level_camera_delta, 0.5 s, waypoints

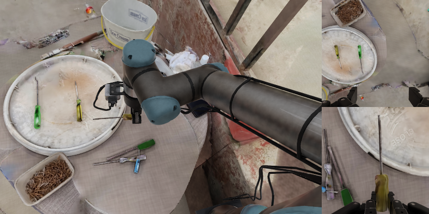R -3 674 347, 0 100 0, -9 0 100, 22. L -422 348 197, -12 88 46, -97 0 -25, 87. Camera 759, 11 86 50, 99 -13 0

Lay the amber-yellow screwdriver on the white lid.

R423503522500585500478 L500500500500500500501
